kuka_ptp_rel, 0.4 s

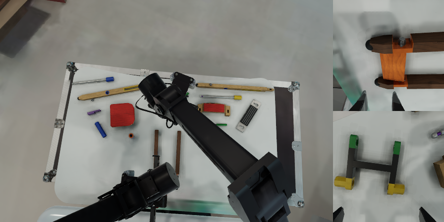R joints 41 139 110 -52 18 60, 404 -14 46, 27 -14 -95, -34 -94 4, 73. L joints -58 100 50 -24 6 -149, 155 4 62, -1 -30 -95, 100 0 -1, 24. Camera 226 3 759, 22 1 -98, 7 -100 0

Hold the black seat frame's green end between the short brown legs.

R: PTP_REL {A1 0.24, A2 3.13, A3 3.31, A4 1.76, A5 6.58, A6 3.34}
R: GRIP(72.8)
L: GRIP(23.8)
